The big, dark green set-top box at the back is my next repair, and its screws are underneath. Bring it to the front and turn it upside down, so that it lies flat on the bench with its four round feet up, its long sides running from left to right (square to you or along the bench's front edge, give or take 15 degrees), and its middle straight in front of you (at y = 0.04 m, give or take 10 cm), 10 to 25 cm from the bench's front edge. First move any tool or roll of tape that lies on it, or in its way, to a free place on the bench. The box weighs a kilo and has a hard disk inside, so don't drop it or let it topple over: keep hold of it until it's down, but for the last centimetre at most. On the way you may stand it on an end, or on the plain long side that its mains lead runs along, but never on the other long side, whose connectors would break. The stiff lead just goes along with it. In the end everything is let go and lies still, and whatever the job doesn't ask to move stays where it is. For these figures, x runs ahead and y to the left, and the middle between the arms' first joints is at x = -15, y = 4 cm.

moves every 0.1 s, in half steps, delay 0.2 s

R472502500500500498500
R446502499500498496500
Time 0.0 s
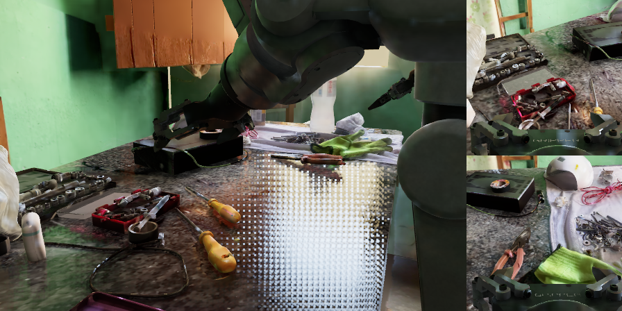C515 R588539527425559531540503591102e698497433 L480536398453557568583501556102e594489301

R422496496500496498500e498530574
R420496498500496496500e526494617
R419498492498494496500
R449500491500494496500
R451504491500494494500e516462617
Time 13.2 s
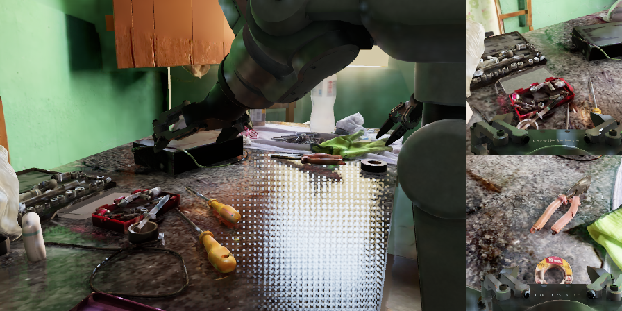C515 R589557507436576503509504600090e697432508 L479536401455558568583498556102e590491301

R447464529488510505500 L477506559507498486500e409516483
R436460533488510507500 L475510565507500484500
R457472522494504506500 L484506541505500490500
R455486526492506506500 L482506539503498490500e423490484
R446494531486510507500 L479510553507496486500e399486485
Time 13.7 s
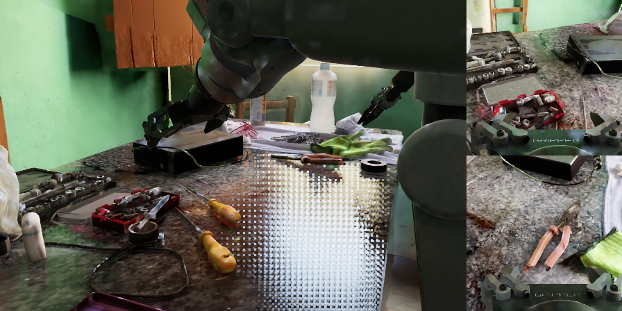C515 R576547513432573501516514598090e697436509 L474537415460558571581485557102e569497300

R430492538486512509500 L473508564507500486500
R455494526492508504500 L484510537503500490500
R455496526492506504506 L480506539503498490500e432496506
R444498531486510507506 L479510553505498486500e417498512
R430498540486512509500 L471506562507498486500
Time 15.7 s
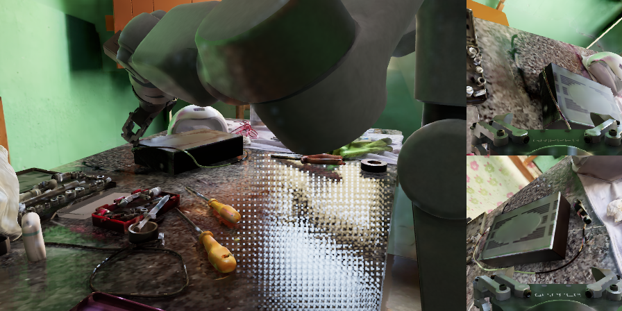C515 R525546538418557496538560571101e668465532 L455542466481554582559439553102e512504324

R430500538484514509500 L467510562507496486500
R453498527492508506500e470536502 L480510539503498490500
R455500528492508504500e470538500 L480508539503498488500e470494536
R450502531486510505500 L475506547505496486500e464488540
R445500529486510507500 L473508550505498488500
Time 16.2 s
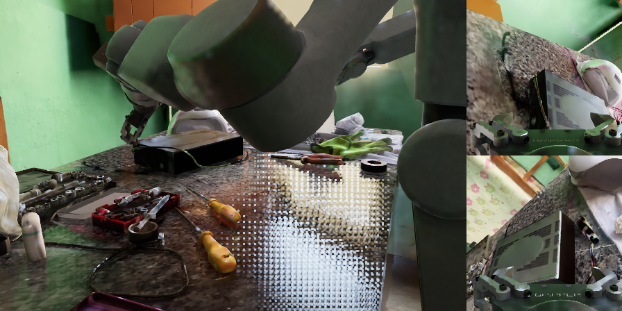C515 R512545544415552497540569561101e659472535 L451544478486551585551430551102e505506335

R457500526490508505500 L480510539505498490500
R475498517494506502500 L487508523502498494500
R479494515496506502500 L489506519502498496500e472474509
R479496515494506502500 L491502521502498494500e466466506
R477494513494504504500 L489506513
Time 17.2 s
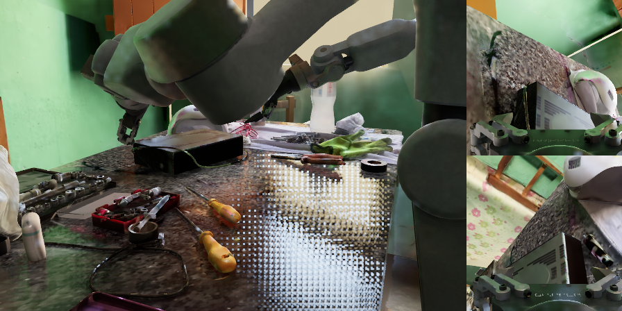C515 R498545552412547499541578547101e648480535 L446545492491548587540421547102e495501346

R488496509498502502500 L494504506
R490496507e496514496 L496502506
R496498504e500512496 L498500504e490486501
Le490484497
R502504502 L498500498
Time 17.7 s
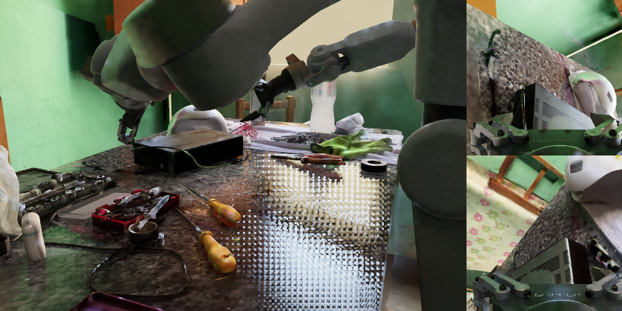C515 R496544553411546499541579546101e646481535 L445545494491548587539421547102e493499347

L498500500
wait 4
R488508501496502500500 L497508510502498496500
R476516501492504498500 L495516520502496492500
R458530500488506499500 L494532538501494488500
R444538503486506501500 L491540551501492486500
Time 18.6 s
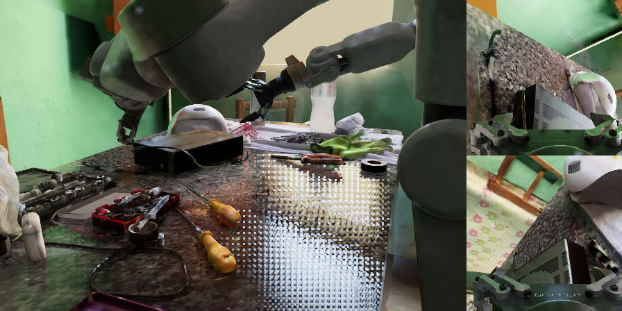C515 R494546553411547500542580543101e643483535 L445547496491547588536420547102e492498350

R458526504490504501500 L492532536501492490500e494504538
R458526506492504500500 L490534535500494494500e492500538
R448532507492506500500 L488540543500494494500
R456526498494504500500 L496532538500496494500
R468520496 L498528528
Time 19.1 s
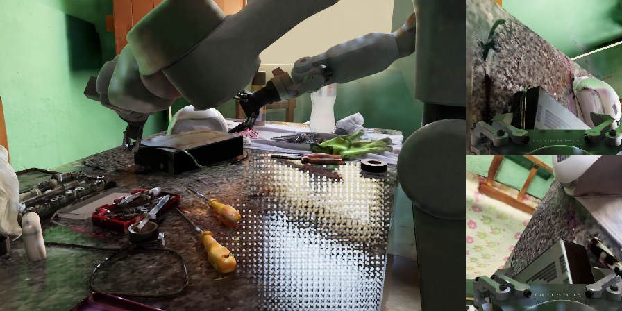C515 R482555553411547499543583534101e633489533 L443555508490547588527416548102e491501360

R468518500 L494522528
R474514491e473520487 L505516528
R483504491e487514491 L507510514
R494498494 L504500508e490488503
R491496488 L511498509e490488501
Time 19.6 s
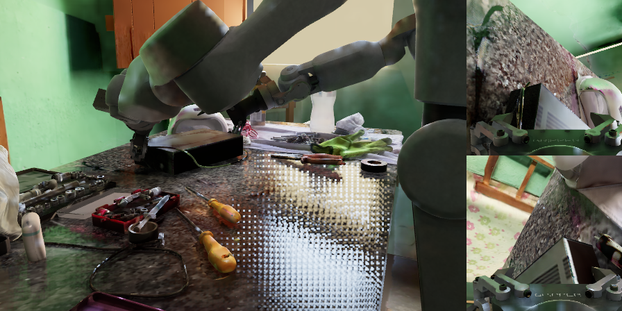C515 R475558552411546499544584533101e624493531 L444560514490547588525416548102e492503368

R489492483 L513494509
R489488479 L515490511
R485484473 L519484515
R482478469 L523478519
R480470467498496504500 L527470523
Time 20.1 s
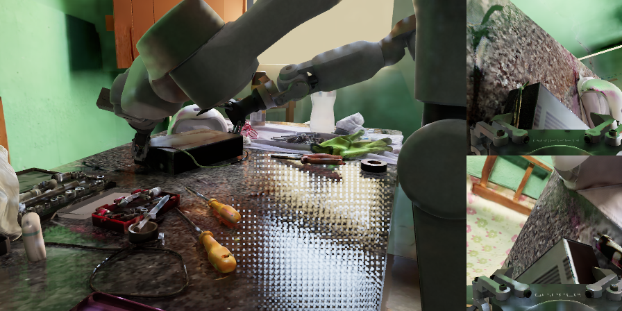C515 R475559552412548501545583533102e624494530 L444560515488549587525417550102e491502369

R478462465496494504500 L529462524506504498500
R478450465496494506500 L529450526506504498500
R478442465496494506500 L531442526506506498500
R480436465496494506500 L533434524508506500500
R482432465498494508500e508500502 L535430524508506500500
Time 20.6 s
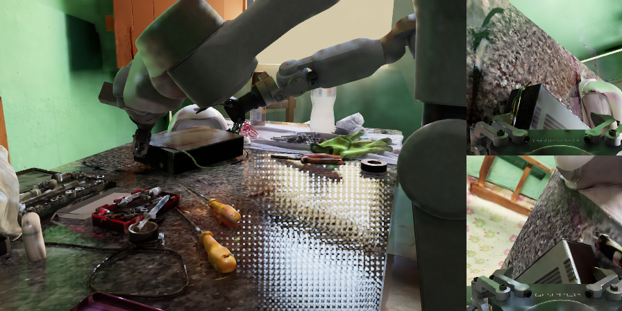C515 R475555551413550502547582533103e625493531 L444557514487551585524419553102e490501368

R484432463498494508500e510500499 L535430522508506498500
R486434461496494506500 L535432522508508498500
R486434459494494506500 L535434520508508498500
R486430461496494506500 L537430520508506498500
R486434463498494506500 L539434520508506498500
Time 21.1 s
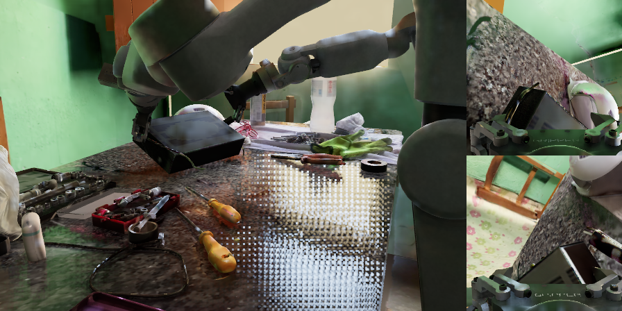C515 R476546550413549503547582533103e628491532 L445547514487551585524418552102e489499365

R486440463498492508500 L539438520508508500500
R486448461496492508500 L537446518508508500500
R488452461496494506500 L537450518506506498500
R490454460496494506500 L539454518506506498500
R490454460496492506500e504504498 L539454518508508498500
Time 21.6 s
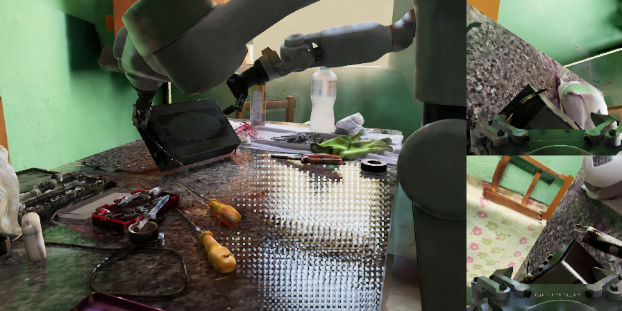C515 R477538549413549503547582533103e631489533 L446540512486550585525418552102e488497363

R490456458494490504500e500502498 L541456516508512496500
R492460456494488504500 L543456514506514494500e488480499
R494458454494484504500 L543454514504516496500e484476499
R494450454494482506500 L547452512504518496500
R499444452496480506500 L554450505506520496500
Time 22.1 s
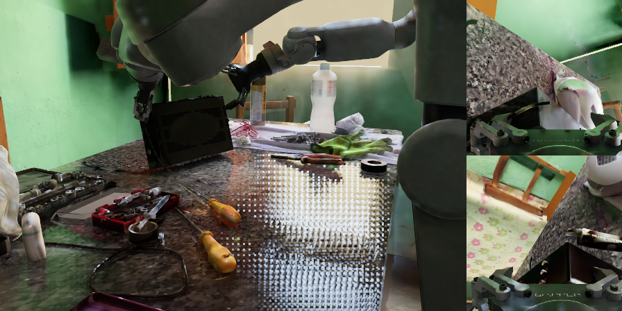C515 R479535547414551499548581533103e633488534 L448535511490551585525418552102e487494360

R505442448496478508500 L560450497508522498500
R517442435499478510500 L569450484508522498500
R526446426499478510500 L579448476508520498500e494470456
R518458433496482508500 L567458486506516498500e492472466
R522466433496482506500 L569466484506516498500
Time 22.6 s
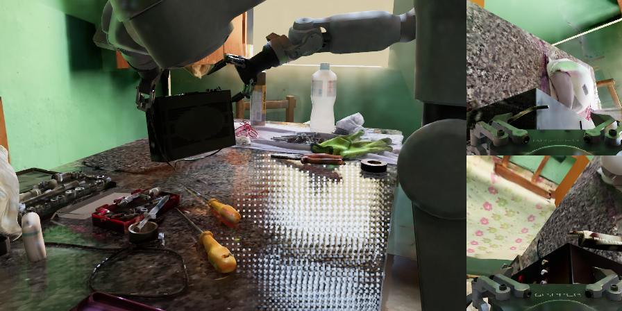C515 R486528540414550487542582540103e639484535 L456529504502552586531418549102e485489354

R532464426498480508500 L579464476506516498500
R536464420498480508500 L584468467506516498500
R538472420498482506500 L586472465506516498500
R540474418498482506500e538474502 L586474463506516498500
R542478418498482506500e536472500 L584474463506516498500e507470452
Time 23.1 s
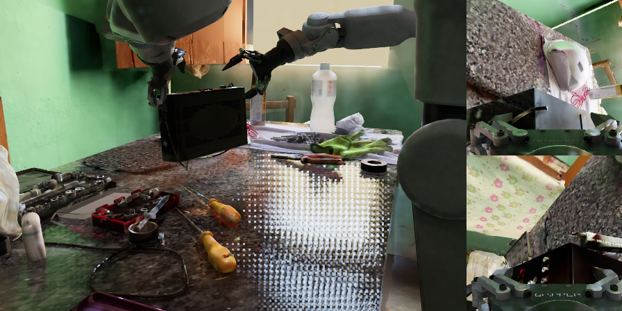C515 R494525531416550479537581545103e647481535 L466527495508553585535419547102e485484343

R542478420498482506500 L586474465506516498500e508466454
R540476418498482506500 L584476463506514498500
R542482418498482506500 L584476463506514498500
R544482418496482506500 L584482461506514498500
R546480417496484504500 L584480461506514498500
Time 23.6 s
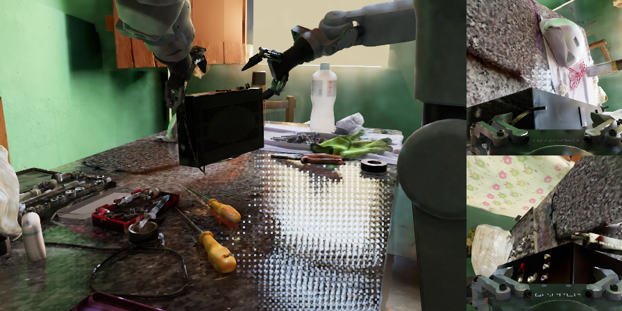C515 R508525517418550470530581551103e658474534 L481526480515553583540420544102e488475329

R546480417498484504500 L584480461506514498500
R544480418498484506500 L584480461506514498500
R546480417496484506500 L584482459506512498500
R546480417496484506500 L582482460506512498500
R546482419496484506500 L584480459504512498500
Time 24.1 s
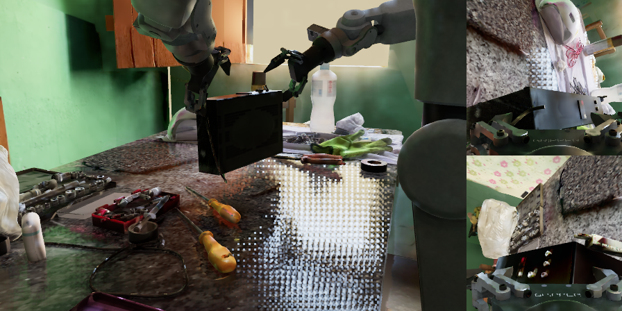C515 R519525505421550464526580555103e667470532 L492526469520554582543420542102e492468319

R544482420496484506500 L582480462504512498500
R540482426496486504500 L578482466506512498500
R523480443496490504500 L557482483506510498500
R519482447496490506500 L551484489506508496500
R519482447494490506500 L550482489506508496500
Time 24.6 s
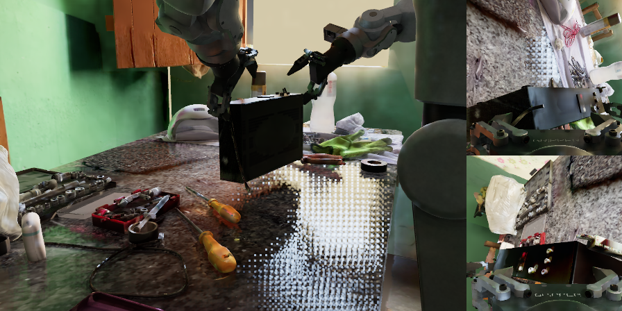C515 R530526494424550458521579558103e674464529 L505527457524555580547421539102e498457310

R521484445494492504500 L553486487506508496500
R515484451494492504500 L548484491506506498500
R512482453494492504500 L544484496506506496500
R508484458494492504500 L540484500506506496500
R504484460494494506500 L536484502506506496500
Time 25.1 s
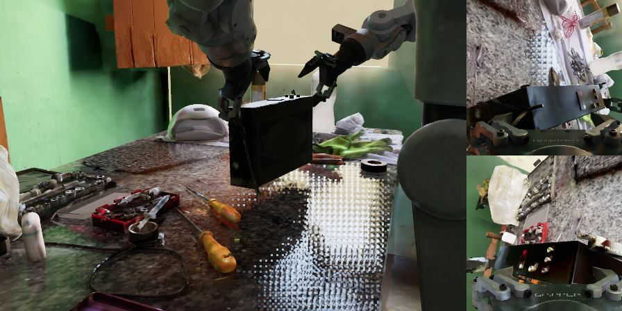C515 R535527489426551456518578559103e677461528 L510528451525555580549422538102e500452307

R504484462494494506500 L534484502506506496500
R504484462494494504500 L534484504506506496500
R504482464494494504500 L534484504506504496500
R500484466494494504500 L530484508506504496500
R498484468494494504500 L529486510506504496500
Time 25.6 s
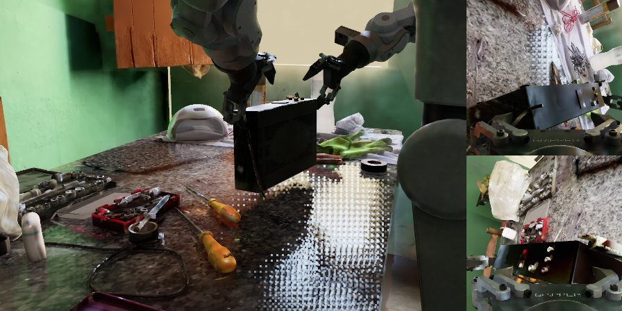C515 R537528487426550456517578560103e678461528 L512529449526555579550422538102e501451306

R496482470494494506500 L527484513506504496500
R494480470494496506500 L525482513506504496500
R494480470492496504500 L525480513508504496500
R494480470494496504500 L525480513508504496500
R494478470494494504500 L525480513506504496500
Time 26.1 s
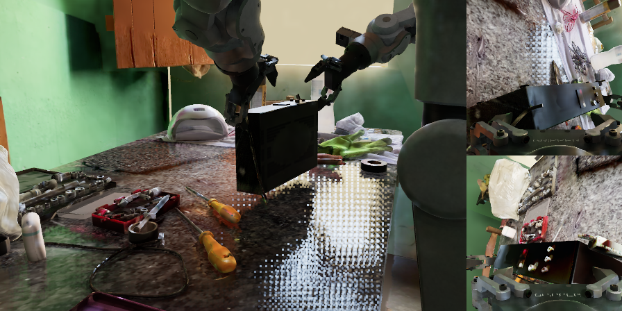C515 R538529487426550455517578560103e678461527 L513530449526555579550422538102e501451306

R494478468492494504500 L523480513506504496500
R494478470492496504500 L523480513506504496500
R493476472494496506500 L521478513506504496500
R492476470494496506500 L521478515506504496500
R494476470494496506500 L521478515508502496500
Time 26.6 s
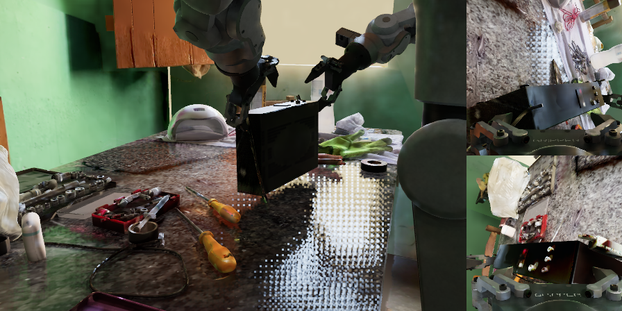C515 R538529486426551455517578560103e678461527 L513530449527555579550422538102e501451306

R494478468494494504500 L521478515508502496500
R496478468492494504500 L523478513506504496500
R494476468492494504500 L523478511506504496500
R492476470494496506500 L521478513506504496500
R492476470494496506500 L521478513506504496500
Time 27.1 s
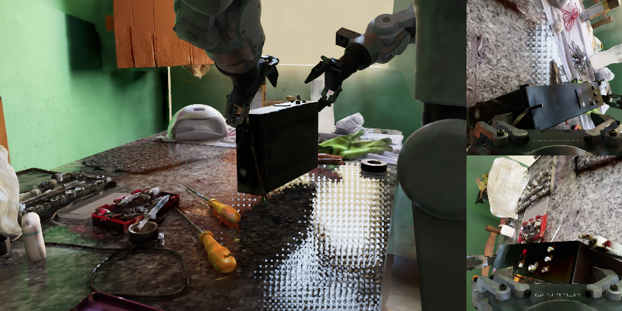C515 R538530486427551455517578560103e678461527 L513530449527555579550422538102e501451306

R494476468494496506500 L521478515508502496500
R496482468492494504500 L519482515508502498500
R496488468492494504500 L523488513506504496500
R494486468494496504500 L525488513506504496500
R494486470494496504500 L523488513506504496500
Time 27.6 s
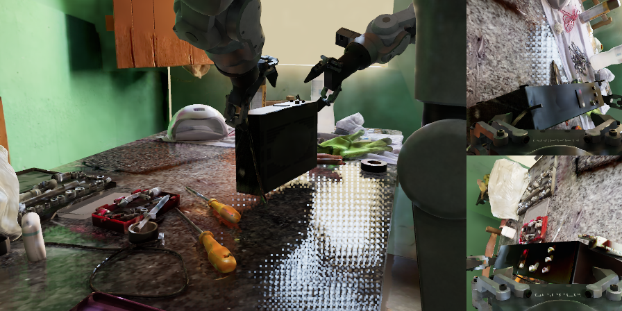C515 R538530487426551455517578560103e678461527 L513531449526555579550422538102e501451306

R494488468494494504500 L523490513506504496500
R494486468492494506500 L523488513506504496500
R494486468492496506500 L523488513506502496500
R494488470494496504500 L523490513508502496500
R494486470494494504500 L525488513506504494500
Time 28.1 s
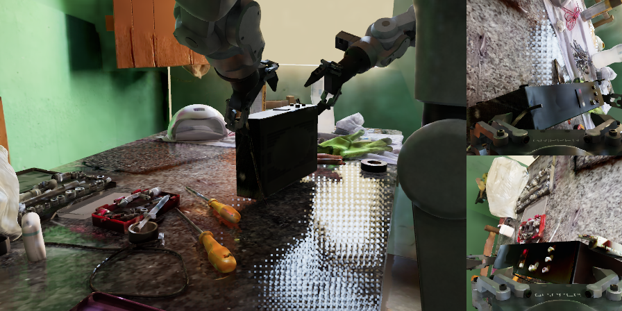C515 R538532487426551455517578560103e677462528 L513532449526555579550422538102e500452307

R492488470494494504500 L525488513506504494500
R492490470492496506500 L521490515506504496500
R494486468492496506500 L521488515508504496500
R494486468492496504500 L523488515508504496500
R492486468494494504500 L523490515506502496500
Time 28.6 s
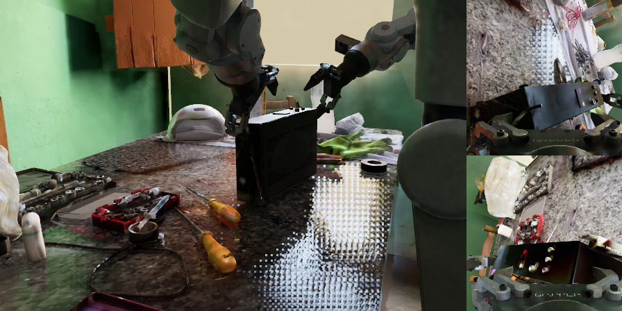C515 R538534487426551455517578560103e677463528 L513535449527555579550422538102e500453307

R492486468494494504500 L523486515506502496500
R494486468492496504500 L523486513506504496500
R500500500500500500500 L500500500500500500500
hold
R502498498 L502498500
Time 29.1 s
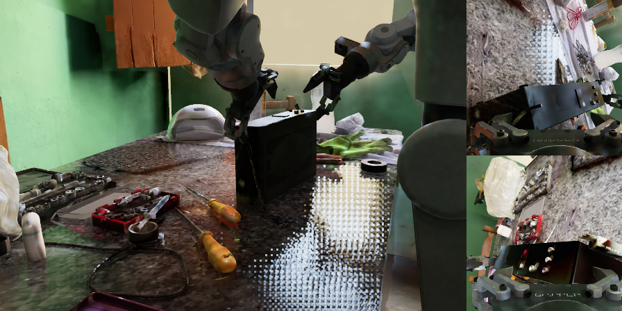C515 R537535487426550456517578560103e676463528 L513536449526555579550422538102e500454308

hold
R505498510498500498500 L495498490500500496500
R509500518496500496500 L489500483498500494500
R507500520 L487504485
R501502518493502490500 L488506493491500490500
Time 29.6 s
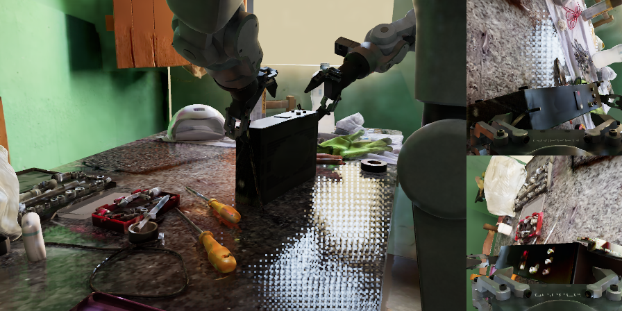C515 R539535487427551454518579559103e676463528 L512536447528555579548421538102e500453307

R499506512489500483500 L490508497489500483500
R493502512493500488500 L484504503493500490500
R491502511493502490500 L488508503491500490500
R494506506489502487500 L492508504489500487500
R492504506491500488500 L490508505491500488500
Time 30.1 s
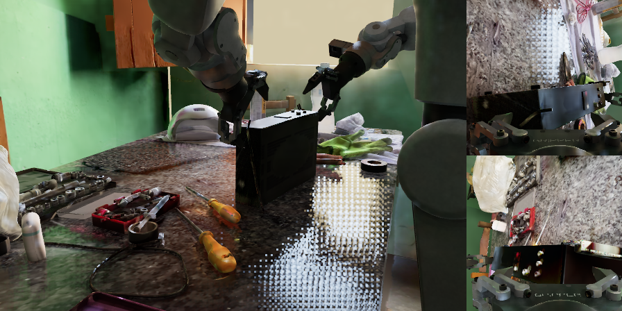C515 R539537490432555451526580554103e674464529 L511537446533557575541420543102e499455308

R490504509491500488500 L488508505491498488500
R490504507491500486500 L490508505491498484500
R492502506493500490500e479496513 L492504504493500490500
R496500504 L492504502
hold
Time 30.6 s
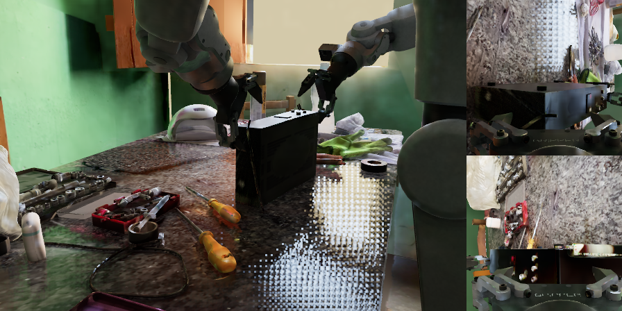C515 R538538491439558446536581547103e670467531 L509539447541559570530419550102e497460312

hold
hold
R496504498496500502500 L498508506504500496500
R492512496492500504500 L497514512508502494500
R490524495 L497524512504502496500
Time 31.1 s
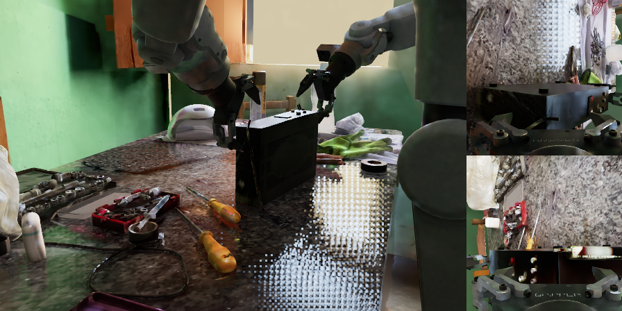C515 R537538491439557445535582546103e668467532 L509539448541558571530418549102e496462313

R490528495 L495526516
R489516491 L501514516
R493506488e486492509 L505506512
R495500488e488484509 L507496510
R495492486 L511492509
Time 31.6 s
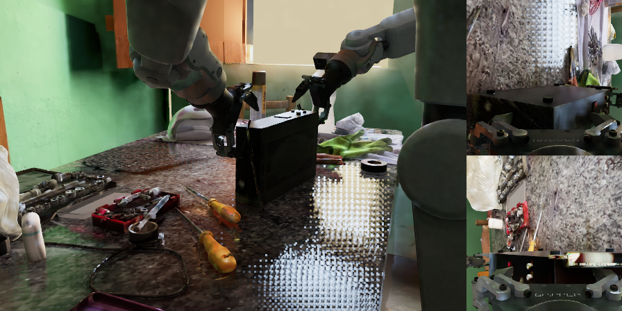C515 R535542490438555444534583544103e666469532 L509543451543556571529417548102e494466316

R495486484 L515486511
R493480478 L519480513
R491472474 L521472515e494488504
R490466470 L525464519506502498500e494486504
R490458468496498508500e498482504 L527456519508502500500
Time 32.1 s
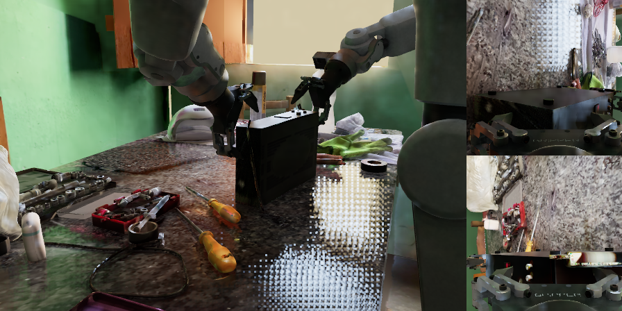C515 R534542489439558446537581546103e665467533 L509544452541558570530419550102e494465316

R490452464499496510500e502478504 L533454518510502501500
R494450460503494518500 L537452516516504507500
R498452458507494524500 L541452514521506513500
R508462454507494528500 L548458507523506517500
R511468449510494532500 L552466505525506521500
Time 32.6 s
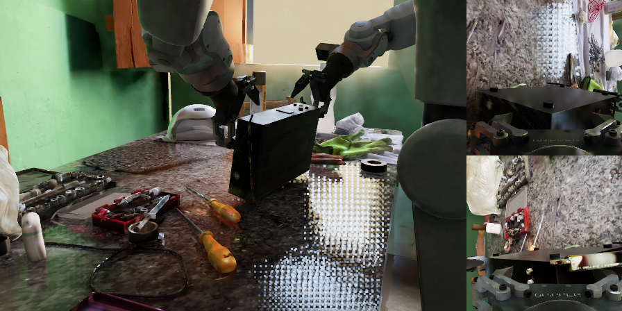C515 R534538489435558450532580551103e667463533 L508540452535559573536420547102e495461314

R515476447512494533500 L556472503527506523500
R517480445514494535500 L560476501529506522500
R519482445514492535500 L560478501529508524500
R519484445514492535500 L560480501527508525500
R517484447514494535500 L558480501529506524500
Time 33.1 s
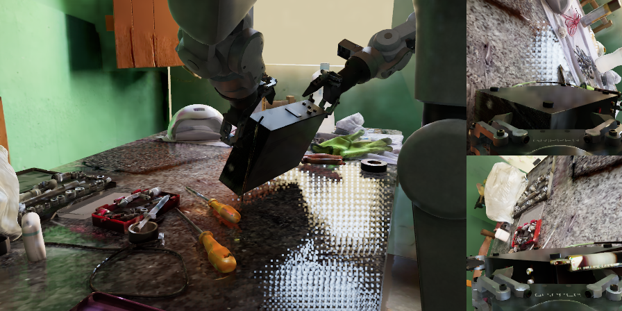C515 R538537486420546461509574567103e675460529 L512539450520552583560427531102e499454308

R517486445514492535500 L560480501529506524500
R519494445514492535500 L560490499527508525500
R519502447516492535500 L560494501527508525500
R521514445514492533500 L558506499527508523500
R521516443514490533500 L554512497527506523500
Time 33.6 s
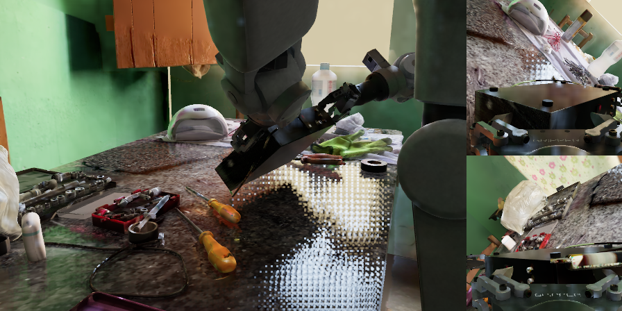C515 R542539484411531467492560580103e677461528 L516541447509540591578440519102e500453307

R523518443511490527500 L552514495523506521500
R523516445509492524500 L552512495521506517500
R521514447505492522500e497548488 L550512495519506513500
R523516447505492520500e501550484 L550514493517506511500
R521514449501492514500 L550512493512506505500
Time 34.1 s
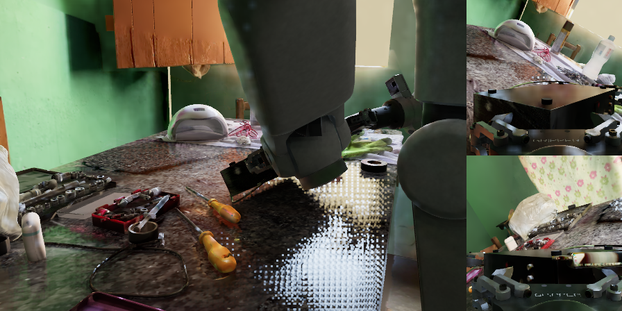C515 R549548479406515470479543588103e675469527 L523549442502526597590458509102e500463309

R519514451498492508500 L550514493508506500500e516534495
R518510453496492506500 L548512493506506498500e518530493
R518506453496494506500 L542508496506506498500
R512502457496494506500e511524483 L536502498506506498500
R510500463496492504500e515522481 L532502498504506498500
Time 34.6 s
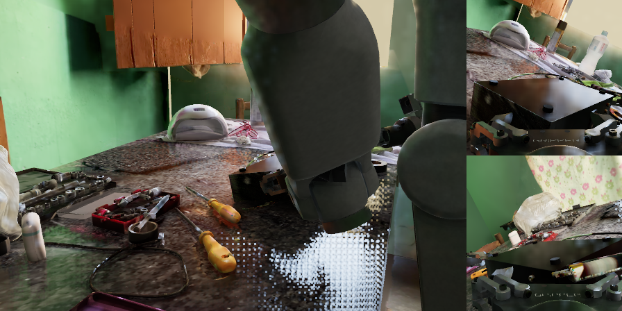C515 R555556475405512470477539589103e675476525 L529556438502522597592460507102e501470309

R510500471496492504500 L528502497504506498500
R509502479496494506500 L524504495506504498500
R507504486498496506500 L518506493506504498500e516516491
R508506494 L512510491e517514489
R512490503496498500500e519494489 L497494486500502498500
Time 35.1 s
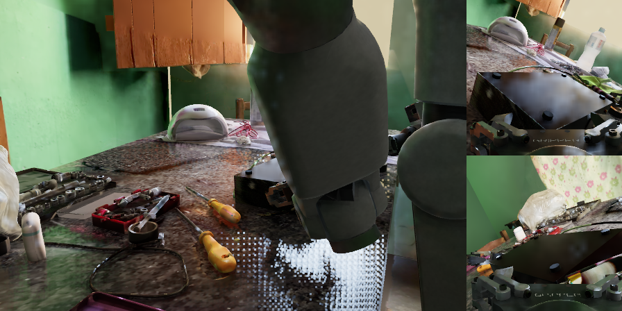C515 R558559473406511468474540588103e677478522 L531560436503522598591460506102e502472309

R515482513494498494500e528476491 L489486479496500494500
R521458523493500490500 L487456473493500490500
R523436527491500488500 L491434472491500486500
R531420522489500487500 L490416468491502484500
R531414524491500486500 L494410466493502484500
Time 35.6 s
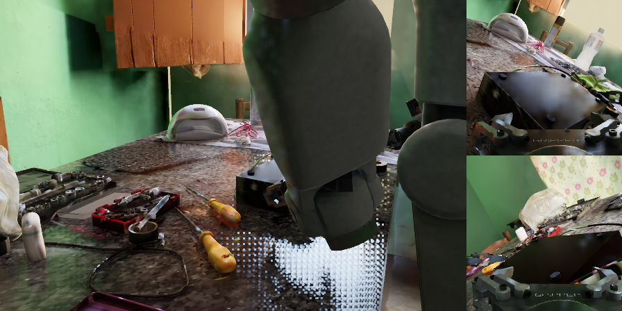C515 R563553476407514466476547585103e682470522 L529554430505526597588454507102e503461307

R527430519493500490500 L497426472495500488500
R521446515496500494500 L501444480496500492500
R510472505 L504470492
R502488504 L504488498
R498496500 L504496502
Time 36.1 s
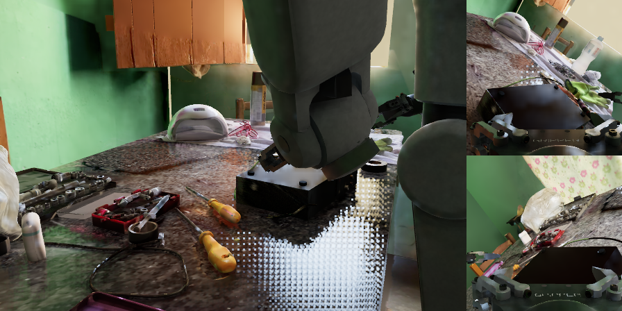C515 R569539481408520465480553582103e686451523 L527540423508530595584447510102e502440306

hold
hold
hold
hold
hold
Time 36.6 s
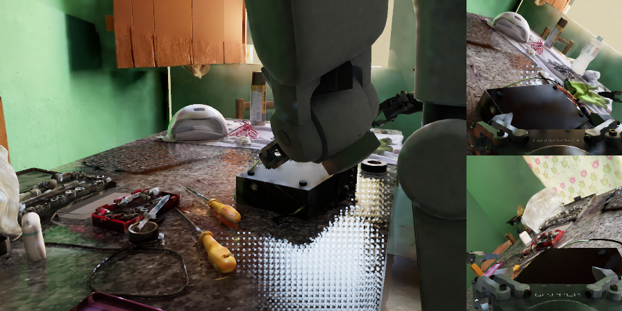C515 R569538481408520465480553582103e686449522 L527539423508530595584447510102e502438306

hold
hold
hold
hold
hold
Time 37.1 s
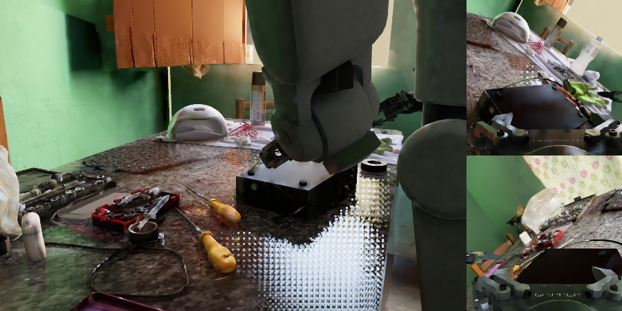C515 R569538481408520465480553582103e686449522 L527539423508530595584447509102e502438306

hold
hold
hold
hold
hold
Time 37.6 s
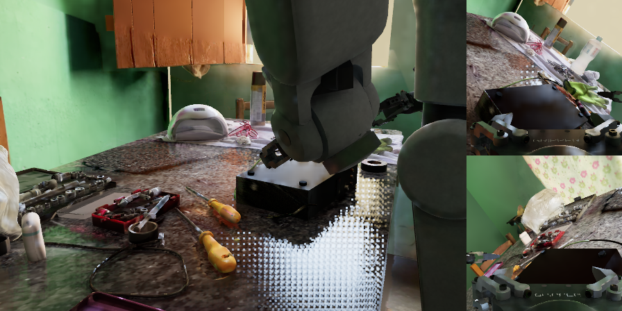C515 R569538481408520465480553582103e686449522 L527539423508530595584447509102e502438306

done
